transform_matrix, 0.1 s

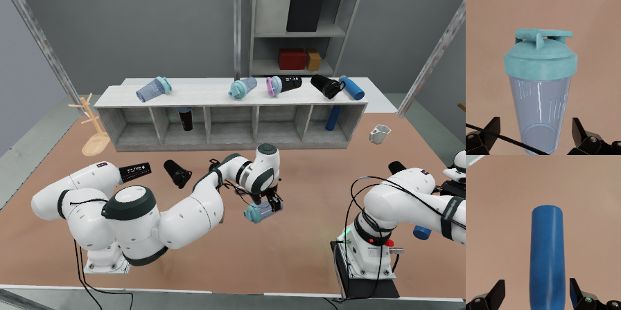R 104 -892 77, -30 25 -92, 68 73 -2, 78. L 138 -145 85, 3 -10 -99, 89 46 -2, 87. Camera -441 -3 967, 71 2 -70, 2 -100 -1
right matrix: -0.670 0.680 -0.299 0.104 0.631 0.733 0.254 -0.892 0.392 -0.019 -0.920 0.077; gripper: 0.078
left matrix: -0.456 0.889 0.029 0.138 0.884 0.456 -0.104 -0.145 -0.106 -0.022 -0.994 0.085; gripper: 0.087

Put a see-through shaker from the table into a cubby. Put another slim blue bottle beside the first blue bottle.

right matrix: -0.664 0.698 -0.268 0.105 0.647 0.716 0.262 -0.879 0.375 0.001 -0.927 0.050
left matrix: -0.443 0.895 0.055 0.144 0.887 0.446 -0.122 -0.152 -0.133 -0.005 -0.991 0.060
